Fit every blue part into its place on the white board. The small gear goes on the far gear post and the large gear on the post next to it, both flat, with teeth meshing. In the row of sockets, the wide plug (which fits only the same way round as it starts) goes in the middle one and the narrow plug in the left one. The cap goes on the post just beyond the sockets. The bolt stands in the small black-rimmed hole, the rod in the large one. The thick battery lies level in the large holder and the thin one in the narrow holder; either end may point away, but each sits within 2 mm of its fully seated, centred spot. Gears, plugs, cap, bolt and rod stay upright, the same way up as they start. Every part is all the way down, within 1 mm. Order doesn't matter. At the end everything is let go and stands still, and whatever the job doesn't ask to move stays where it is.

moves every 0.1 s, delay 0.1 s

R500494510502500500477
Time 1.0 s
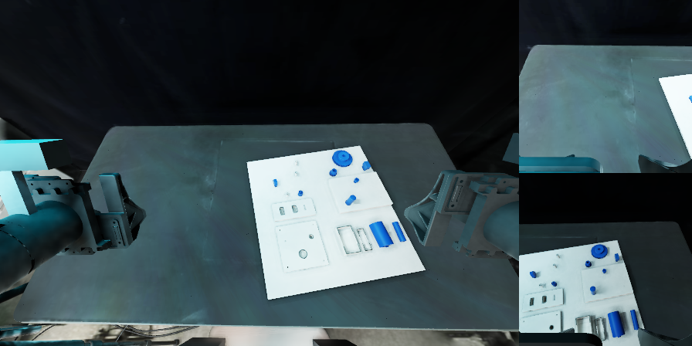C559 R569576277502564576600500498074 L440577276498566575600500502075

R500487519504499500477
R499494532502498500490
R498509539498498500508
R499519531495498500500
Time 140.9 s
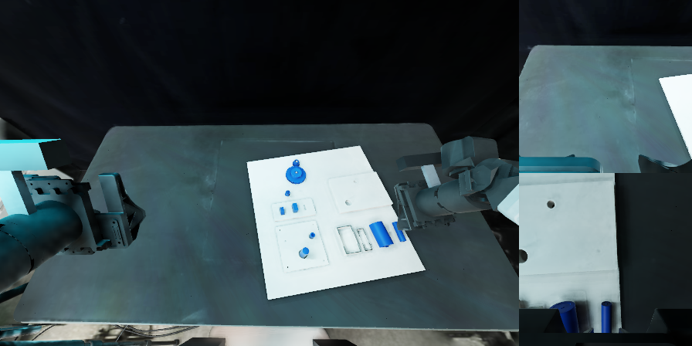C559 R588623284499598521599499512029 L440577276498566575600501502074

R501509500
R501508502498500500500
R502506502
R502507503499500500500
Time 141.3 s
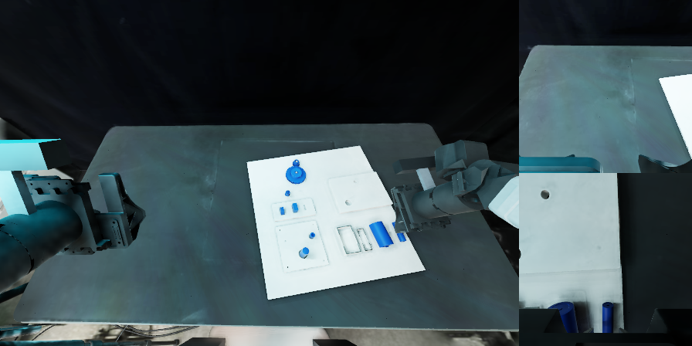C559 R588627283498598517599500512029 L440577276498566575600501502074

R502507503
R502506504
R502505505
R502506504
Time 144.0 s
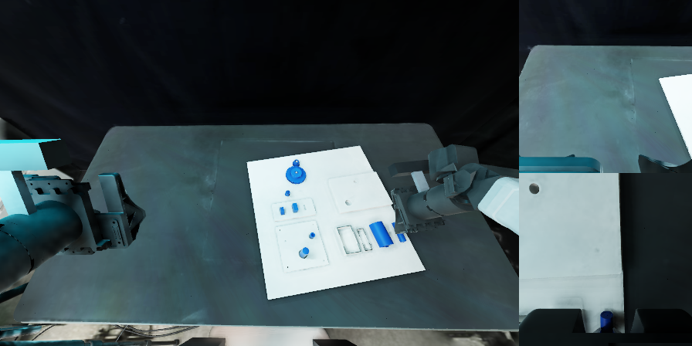C559 R588630283497599516599501512012 L440577276498566575600501502074

R504441516512499497490
R497435518514499497490
R489436515514498497490
R474453503510498498490
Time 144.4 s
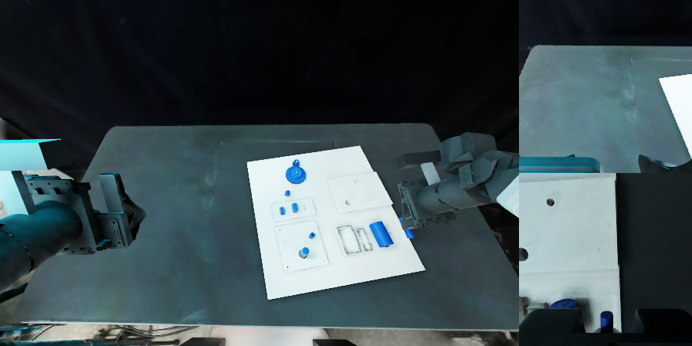C559 R588618284498598519599499512012 L440577276498566575600501502074

R462469498507497499490
R455480493505497500490
R454492486502499501490
R457500484501500501490
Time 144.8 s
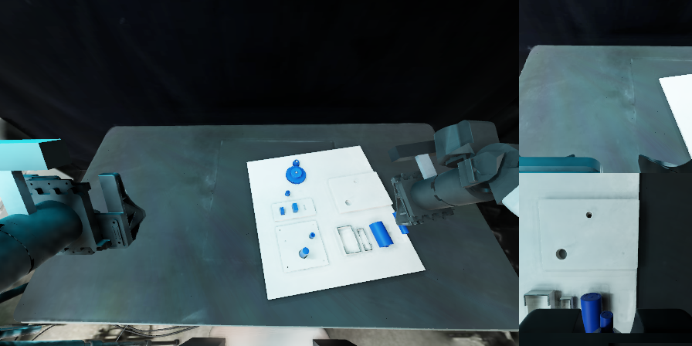C559 R577614283497598521598499518012 L440577276498566575600501502074

R462502487
R474497491503502500490
R483499495503502500490
R488502498504502500490
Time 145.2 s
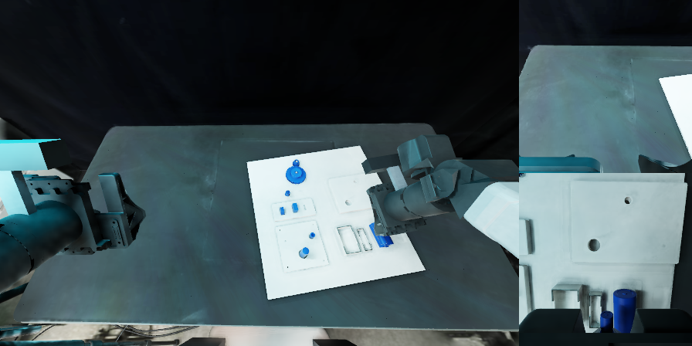C559 R568618279497598519598500519012 L440577276498566575600501502074

R489505497503501500490
R488505495
R489503496
R491503497
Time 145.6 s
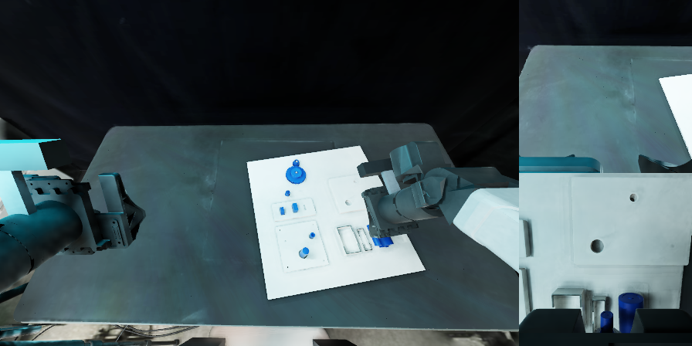C559 R567622279497598519598500518012 L440577276498566575600501502074

R493503497
R493503497501501500490
R494504497
R494506497500500500490
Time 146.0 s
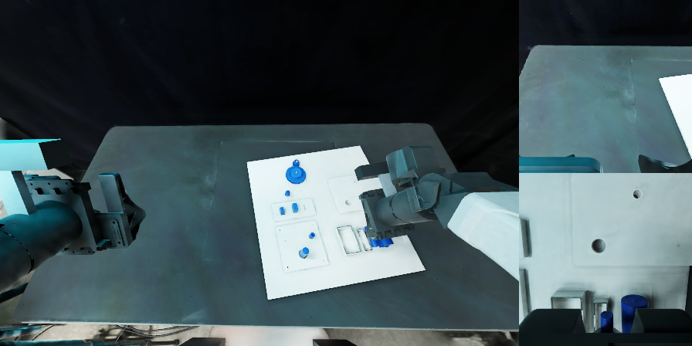C559 R566623279497598520598500518012 L440577276498566575600501502074

R494506496
R494505496
R494503497
R494502497
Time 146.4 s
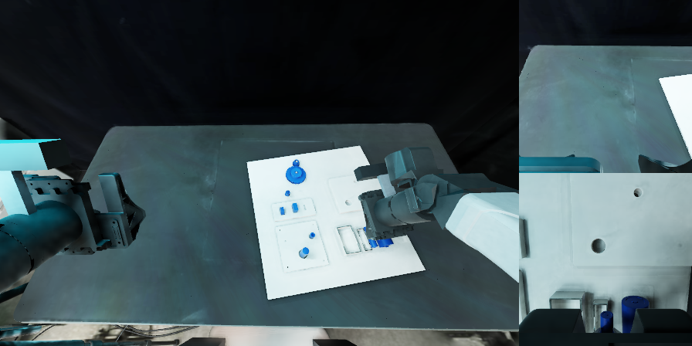C559 R566624279497598519598500518012 L440577276498566575600501502074

R494502497
R494502497
R495501497
R497499499
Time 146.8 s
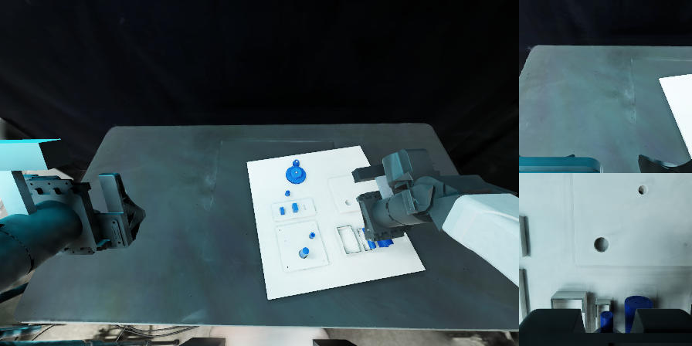C559 R565625278497598519598500518012 L440577276498566575600501502074

R498498500
R499497501
R500497501
R500497501
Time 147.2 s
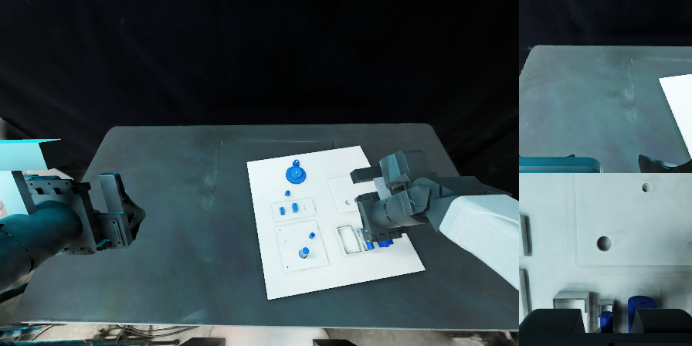C559 R565626278497598519598500518012 L440577276498566575600501502074

R500497501
R500497501
R500497501
R500497501
R500497501
R500497501
R500497501
R500498501
R500498501
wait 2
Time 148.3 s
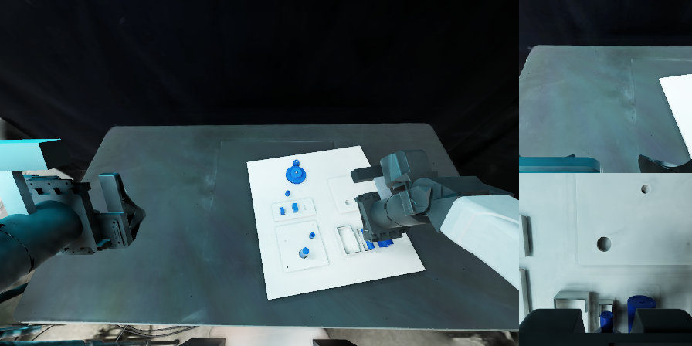C559 R565625278497598519598500518012 L440577276498566575600501502074

hold
R500502501500501500490
R499504502
R499507502499502500490
R499509501
R500511500497501500490
R500514499496500500490
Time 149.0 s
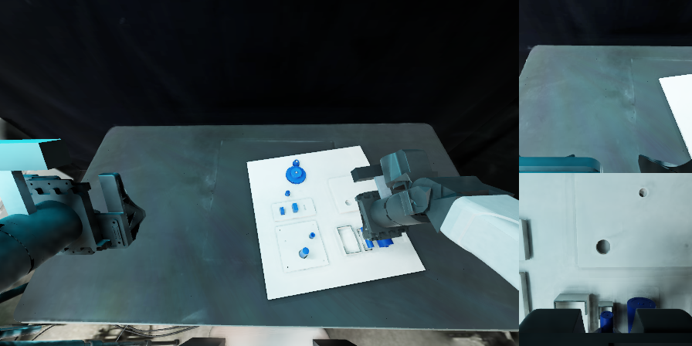C559 R564625279497598521599499517012 L440577276498566575600501502074

R500513498496500500490
R500513498496500500490
R500513498496500500490
R500513498496500500490
R500513498496500500490
R500511499497500500490
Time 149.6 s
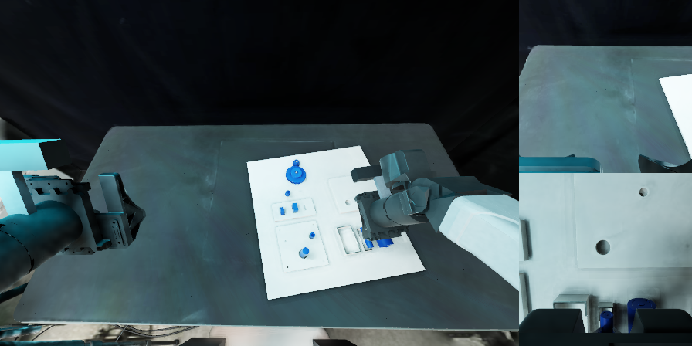C559 R564627278497598519599500517012 L440577276498566575600501502074

R500507499
R500503500
hold
hold
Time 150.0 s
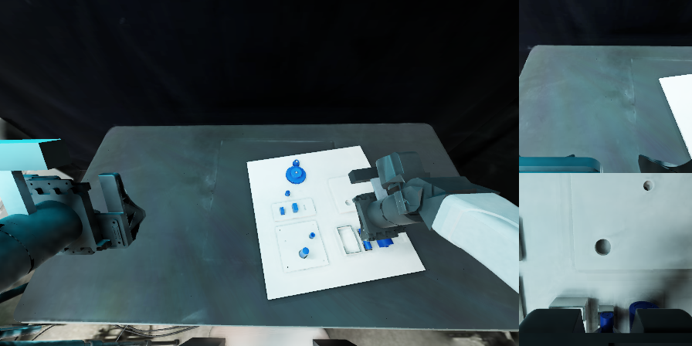C559 R564628278497598518599500517012 L440577276498566575600501502074

hold
R500501499499500500518
R500501499499500500518
R500500500500500500516
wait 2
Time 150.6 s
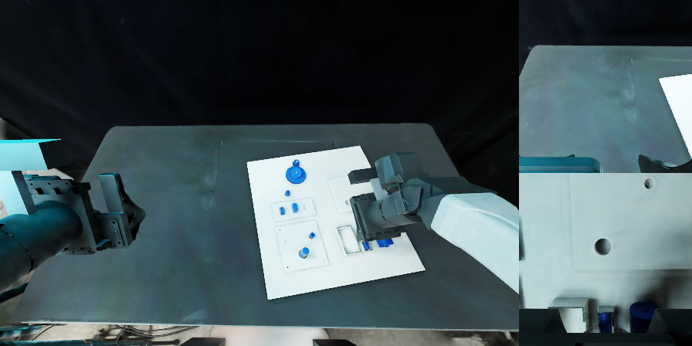C559 R564629278497598517599500517029 L440577276498566575600501502074

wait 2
R500485501504500500500
R500471503508500500500
R501456509511499500500
R503443515512499500500
R514451519510497499500
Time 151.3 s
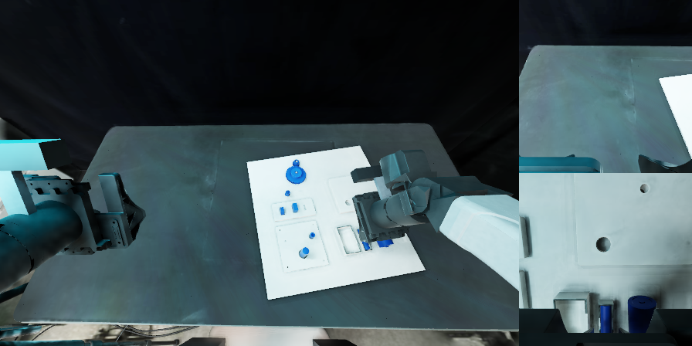C559 R565622278497598519599500517029 L440577276498566575600501502074

R524462522509496499500
R521475513507497499500
R521489508504497499500
R517498506502497500500
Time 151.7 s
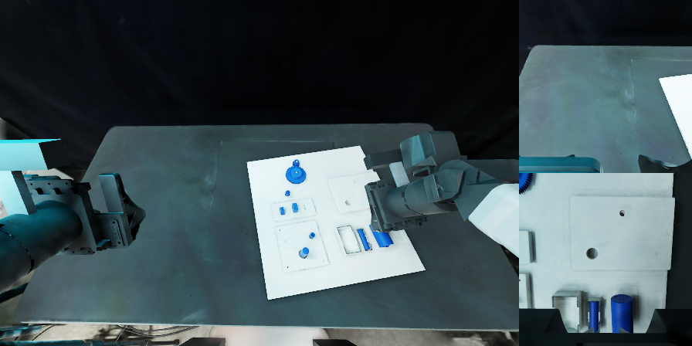C559 R569616282498597524598497519029 L440577276498566575600501502074

R516501505501497500500
R515504505
R512506505
R508507503500498501500
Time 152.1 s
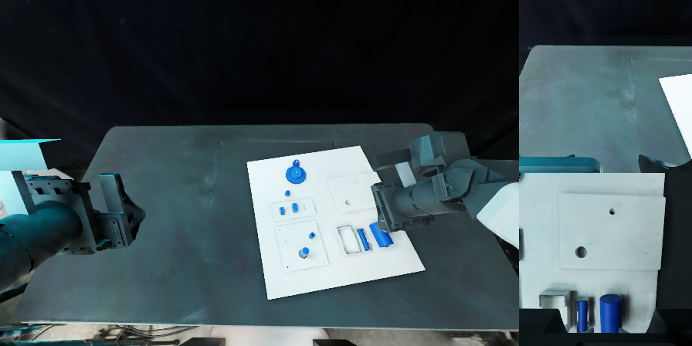C559 R573617283499597525598496520029 L440577276498566575600501502074

R505508499
R503510497498498502500
R503512495498499502500
R503513494497499502500
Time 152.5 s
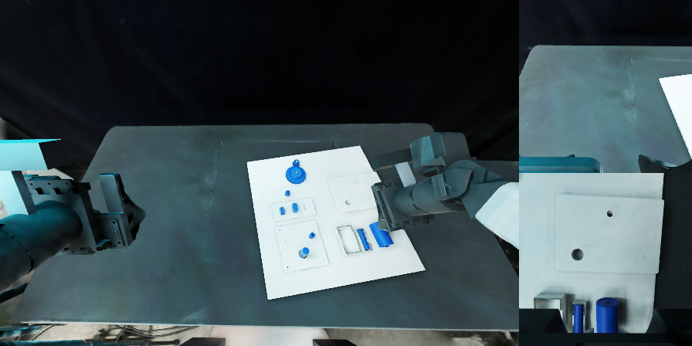C559 R574618283498597525598496521029 L440577276498566575600501502074

R503510494497500502500
R503507496
R504505497
R503505497
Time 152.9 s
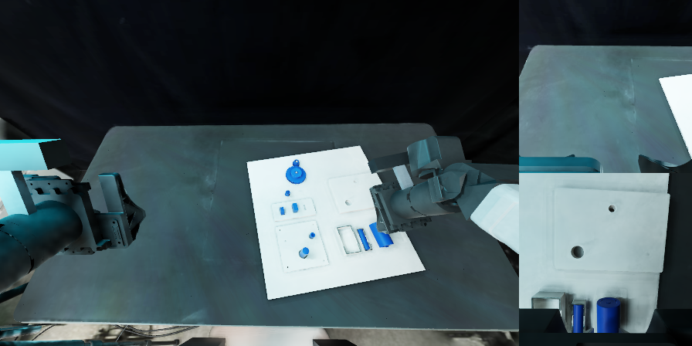C559 R574620282498597523598497521029 L440577276498566575600501502074

R503505497
R503505497
R503504498
R502502499
hold
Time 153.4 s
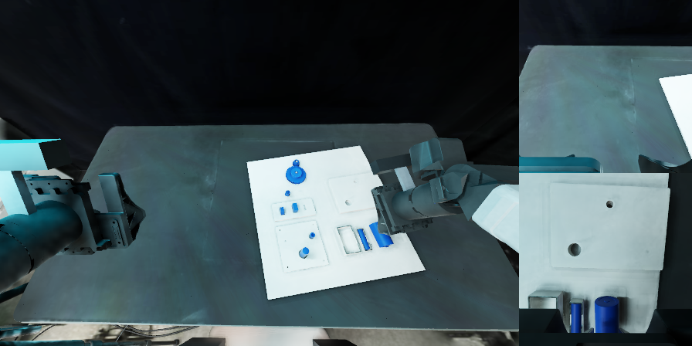C559 R575621282497598522598498521029 L440577276498566575600501502074

hold
hold
R500500500500500500519
R500500500500500500519
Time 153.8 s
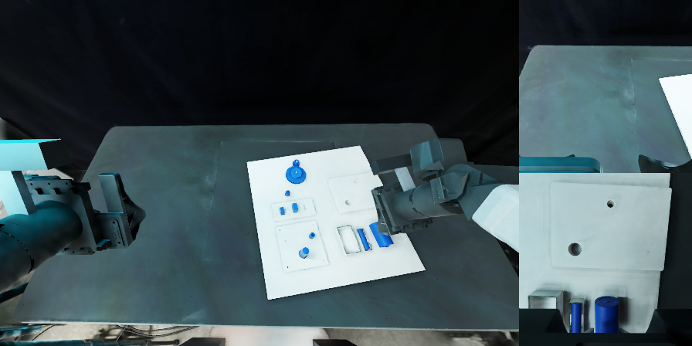C559 R575621282497598522598499522040 L440577276498566575600501502074

R500500500500500500508
hold
hold
hold
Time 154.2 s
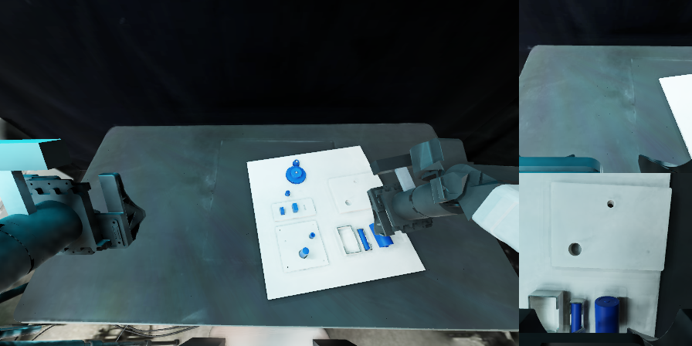C559 R575621282496598522598499522048 L440577276498566575600501502074

hold
R501505500498500500500
R502509500497500500500
R502508500497500500500
R501507501498499500500
R501505502
R500506502499499500500
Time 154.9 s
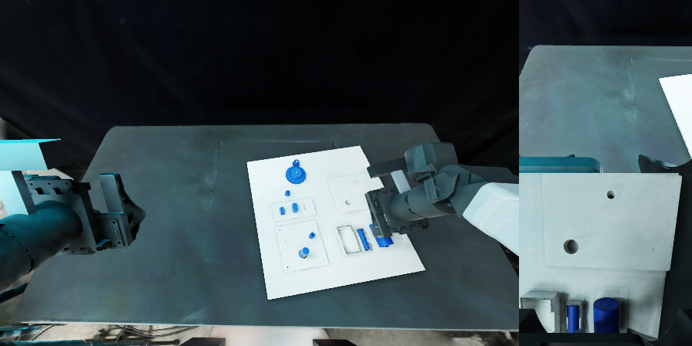C559 R575625281496598518598500522048 L440577276498566575600501502074

R500507501
R500505500
R500505501
R500506501
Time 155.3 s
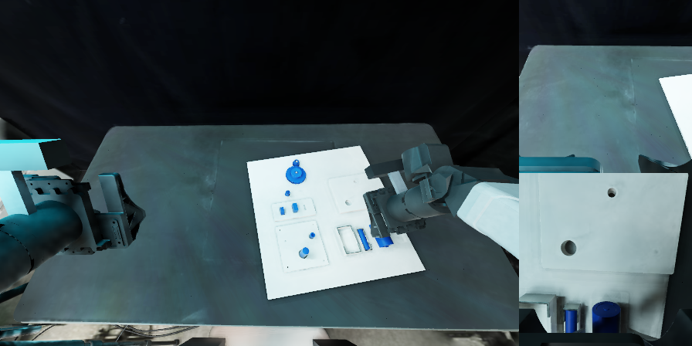C559 R575626282496598518597500522048 L440577276498566575600501502074

R500505500
R500503499
R500501499
hold
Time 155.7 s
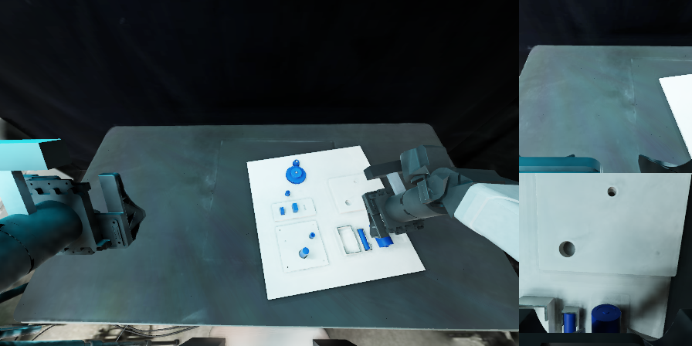C559 R575628281496598517597500523048 L440577276498566575600501502074

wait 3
R500500500499500500471
R500500500499500500471
R500500501499500500486
R500499501500500499490
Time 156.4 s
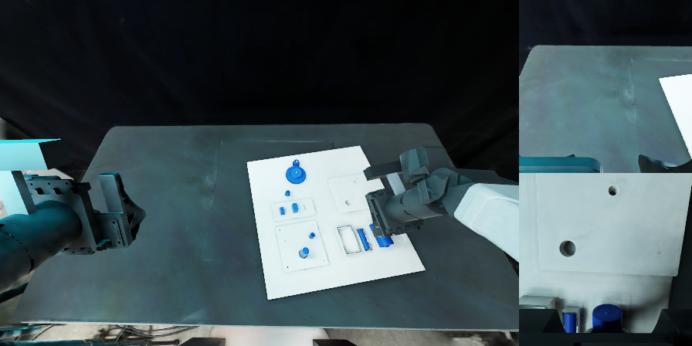C559 R575628281496598517597500523030 L440577276498566575600501502074

R500500501500500499490
R500499501500501499490
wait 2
R500487503503500499490
R500475504507500499490
R498459510510501499490
R496444516512501499490
R483441518514502499490
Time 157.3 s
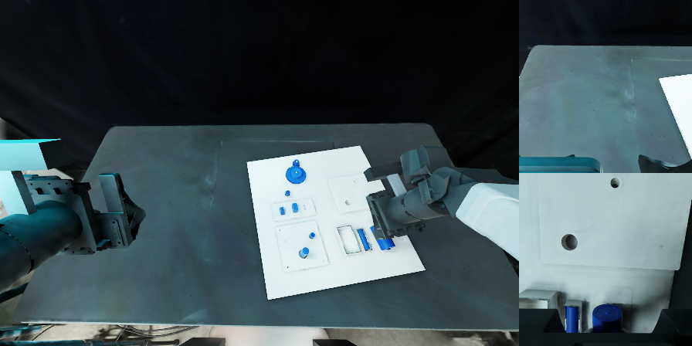C559 R575624280496599515597501522030 L440577276498566575600501502074

R472445515515503500490
R471459506511503501490
R466474500508503501490
R465482498506504501490
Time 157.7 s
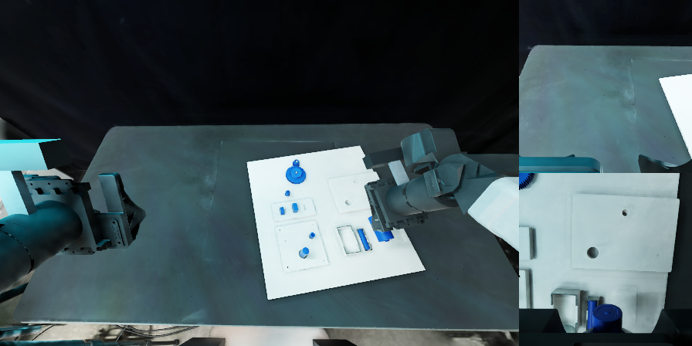C559 R567616282496598521598499521030 L440577276498566575600501502074

R465485495506504501490
R470492493504504501490
R479498492503504501490
R485502492502504501490
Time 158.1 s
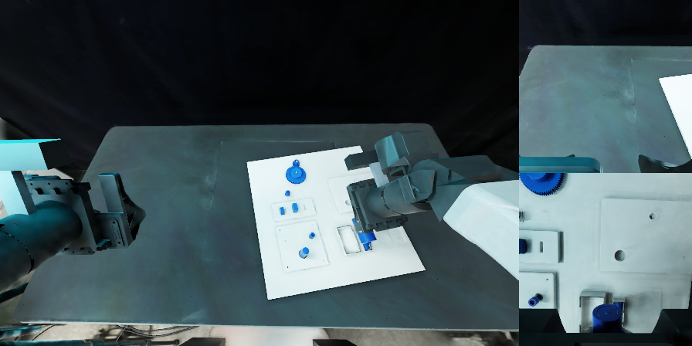C559 R558616280496598522598500520030 L440577276498566575600501502074

R487502493502503500490
R488500494502502500490
R491499496502502500490
R495501497
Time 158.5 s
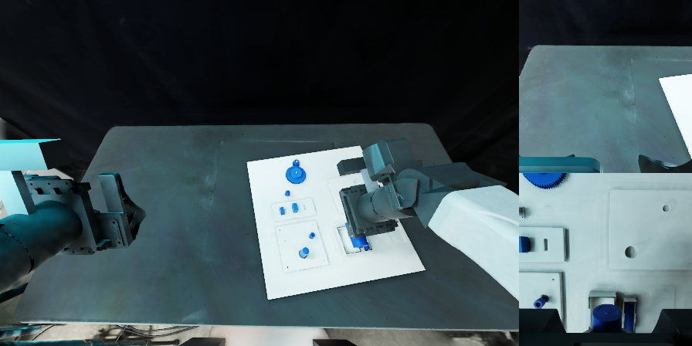C559 R555618279496598520598500518030 L440577276498566575600501502074

R497503498
R497505497
R497505497500501500490
R497503497
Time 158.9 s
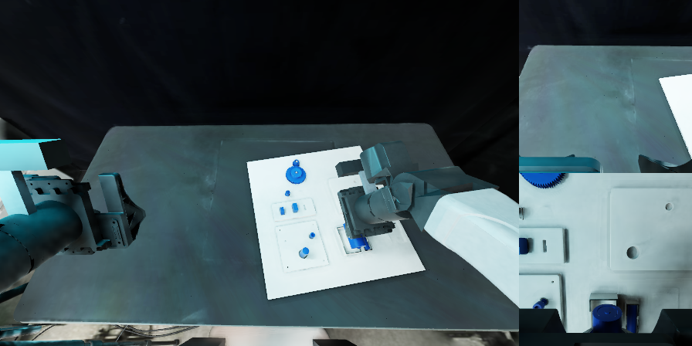C559 R555620279497598521598500517030 L440577276498566575600501502074

R497502497
R497501497
R497500497
R497500497
R497500497
R497500498
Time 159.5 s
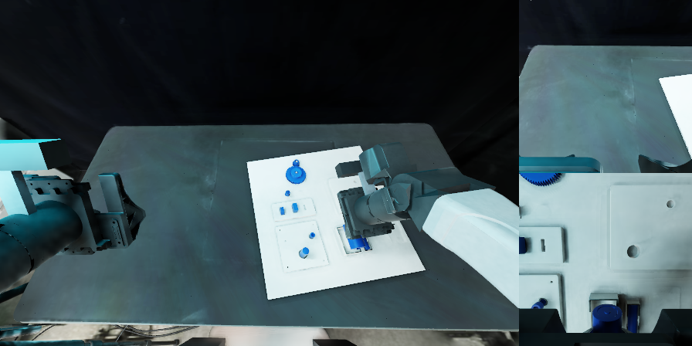C559 R554621278497598520599500517030 L440577276498566575600501502074

R497499499
R499497501
R500497501
R500496501
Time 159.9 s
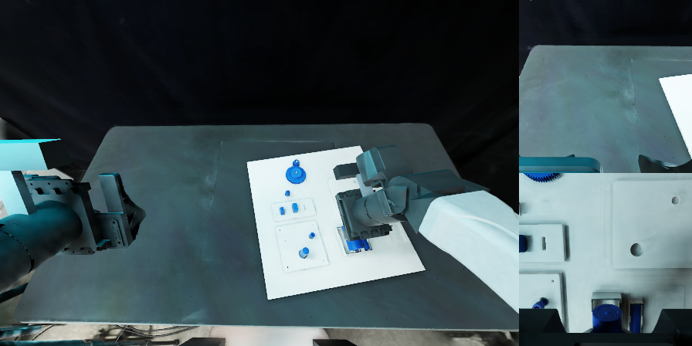C559 R554622278497598520599500517030 L440577276498566575600501502074

R500497501
R500497501
R500497500
R500497500
R500497500
R500497501
R500498501
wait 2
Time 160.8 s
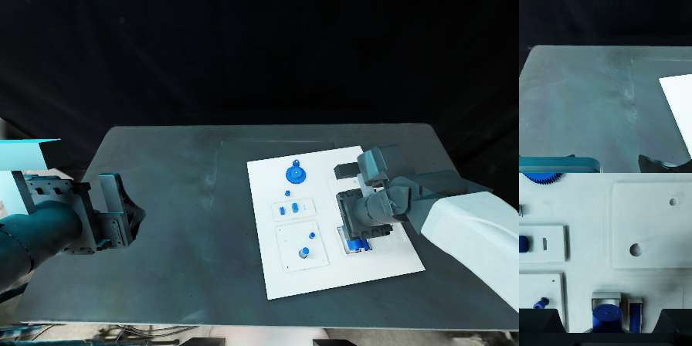C559 R554621278497598521599500517030 L440577276498566575600501502074

R500502501500499500490
R499504501
R499506500499498500490
R500508499497497499490
R500510498497497499490
R500512499496498499490
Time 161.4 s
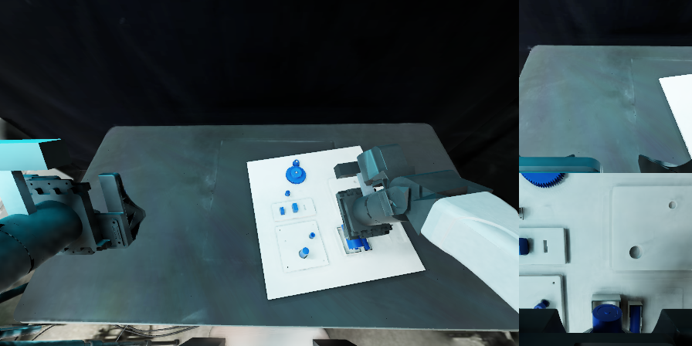C559 R554621279497598522599500517030 L440577276498566575600501502074

R500515498496498499490
R500517499495498499490
R500520498494498499490
R500522497494498499490
R500519498494498499490
R500516497495498499490
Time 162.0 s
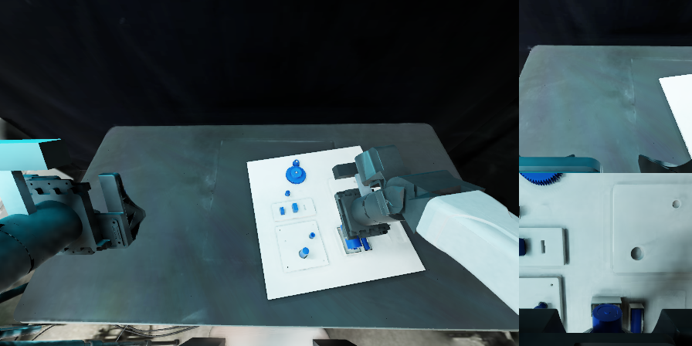C559 R554623279497598521599500517030 L440577276498566575600501502074

R500515497495498499490
R500515497495498499490
R500515497495498499490
R500515497495498499490
R500514497495498499490
R500514497495499500490
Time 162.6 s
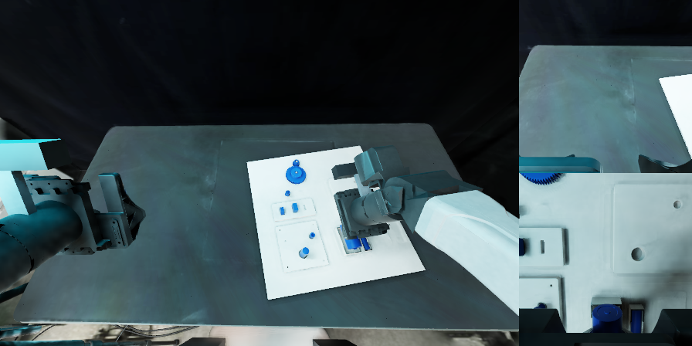C559 R554623279497598521598499518030 L440577276498566575600501502074

R499500499500499500490
R499485500504499501490
R499479500505499501490
R499472500507499501490
R499477499503499501490
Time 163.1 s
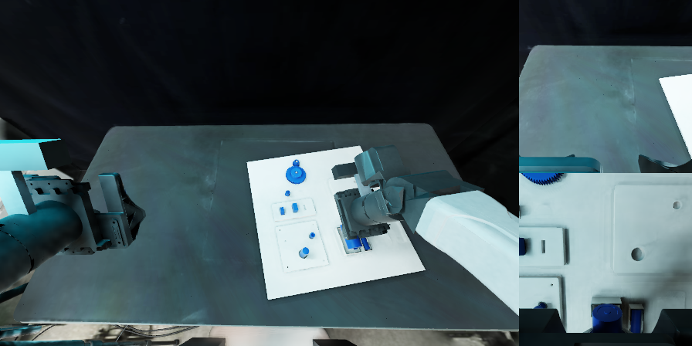C559 R554621279497598522598499518030 L440577276498566575600501502074

R500486499498499500490
R499492502497500500490
R499496509499500500490
R498500508
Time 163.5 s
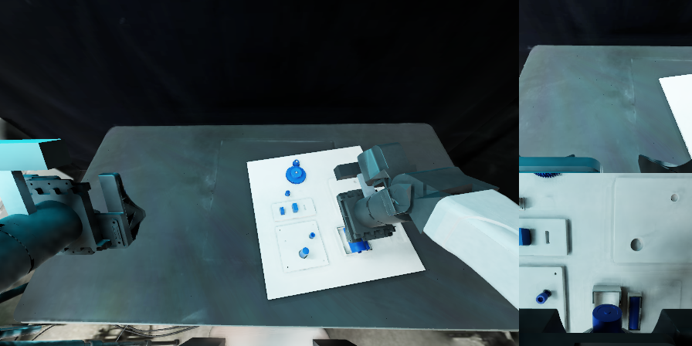C559 R554619277497598518598499518030 L440577276498566575600501502074

R499501506499500500490
R499498506
R499496506
R499494507
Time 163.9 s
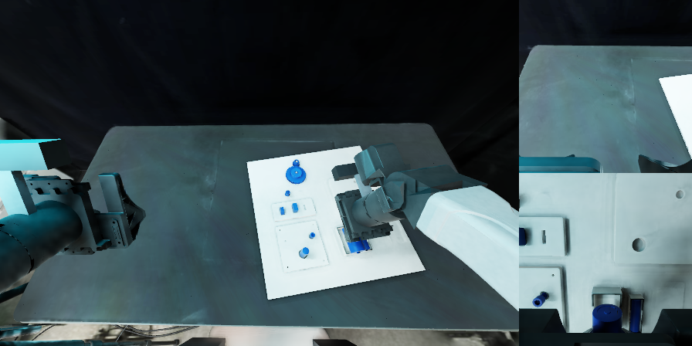C559 R554621276498599515598499518030 L440577276498566575600501502074

R499493508
R499495506
R499498503
hold
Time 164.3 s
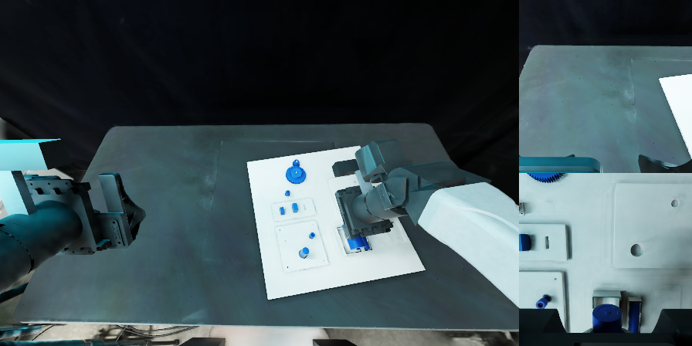C559 R554619278497598517598499518030 L440577276498566575600501502074

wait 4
R500503500
R499507500499500500490
R499510500498500500490
R500513500497500500490
R500509501
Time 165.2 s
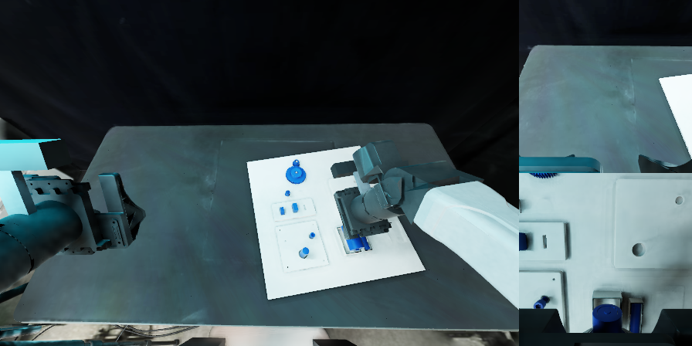C559 R554622278498599514598499518030 L440577276498566575600501502074

R500507502
R500505503
R500506503500500500490
R500509501
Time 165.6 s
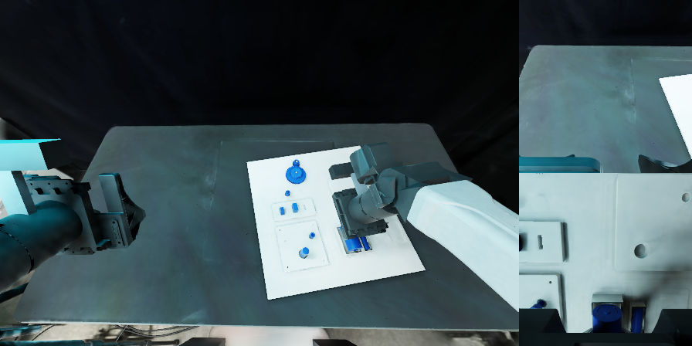C559 R554624278498599514598499518030 L440577276498566575600501502074

R500510501498500500490
R500509501
R500506501
R500503502
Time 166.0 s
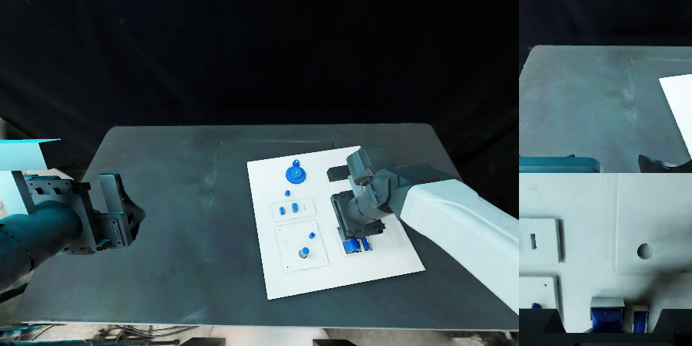C559 R554626278498599511598499518030 L440577276498566575600501502074

R500502501
R501502501
R500502501
R501502501
hold
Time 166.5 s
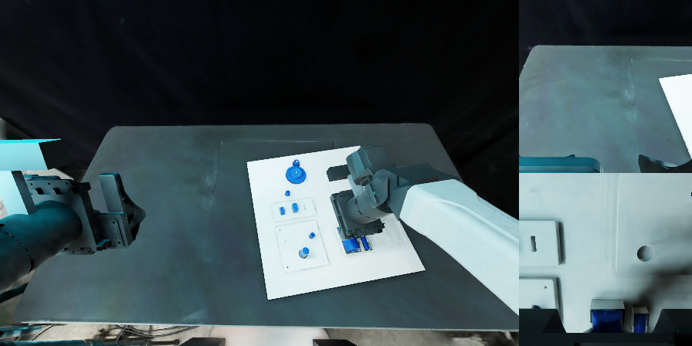C559 R553626278498599512598499518030 L440577276498566575600501502074

R501502499
R501502499
R501502499
R501502499
R501502499
R500502499
R500502498
R500502498
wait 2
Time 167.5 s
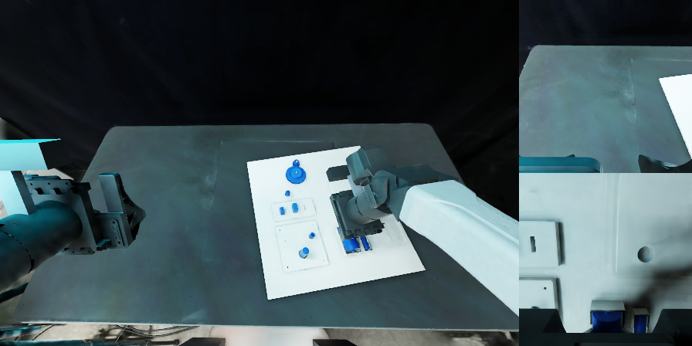C559 R553627278498599512598499519030 L440577276498566575600501502074

hold
R500500499499500500514
R500500499499500500512
R499499499499500500509
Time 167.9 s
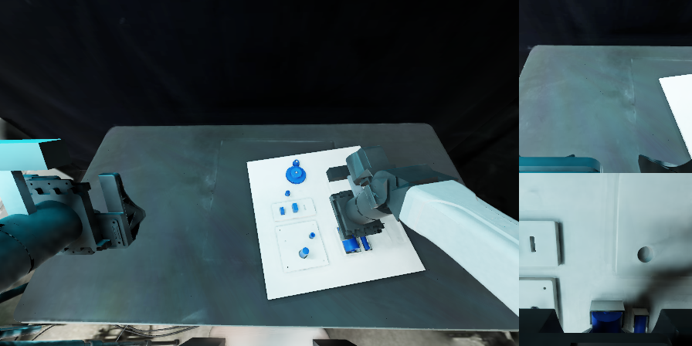C559 R554627278498599512598499519045 L440577276498566575600501502074

hold
hold
hold
hold
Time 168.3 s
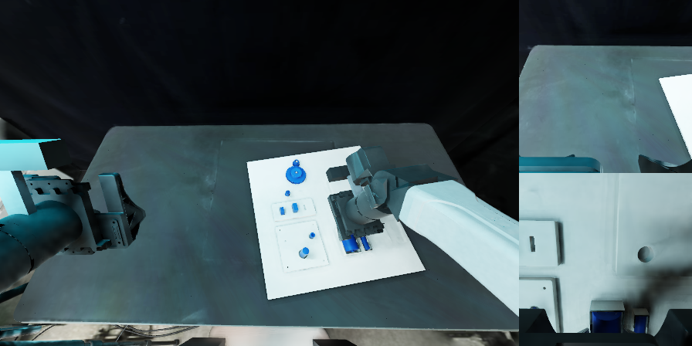C559 R554627278499599512598499519040 L440577276498566575600501502074

R500486503504500501500
R499473505508500501500
R499468505509500501500
R499463505511500501500
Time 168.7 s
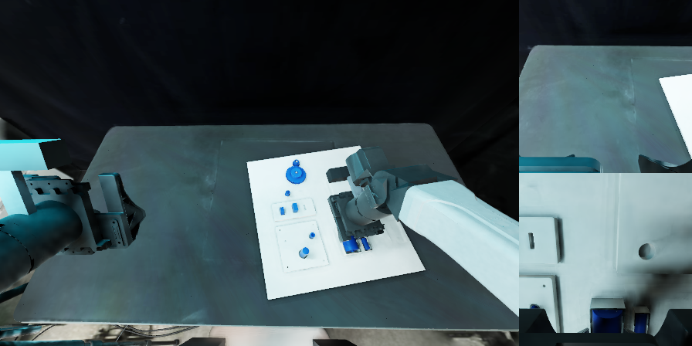C559 R554626277498599512598499519040 L440577276498566575600501502074

R499451511514501502500
R498440515515501502500
R498429515516501502500
R498422514518502503500
